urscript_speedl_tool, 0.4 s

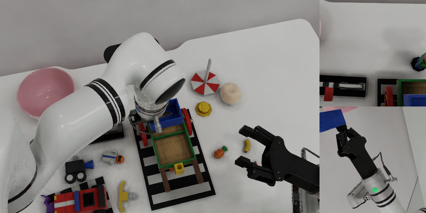R 147 522 195, -90 -30 33, -26 -25 -93, 59. L -23 668 319, -5 97 25, 97 -2 26, 3. Camera 804, 0 89 46, 100 0 0

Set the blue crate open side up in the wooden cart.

speedl(in_tool([0.000, 0.000, 0.000, 0.00, 0.00, 0.00]), a=5) # right
rq_move(0) # right
speedl(in_tool([0.002, 0.006, 0.009, 0.04, 0.02, -0.02]), a=5) # left
rq_move(255) # left
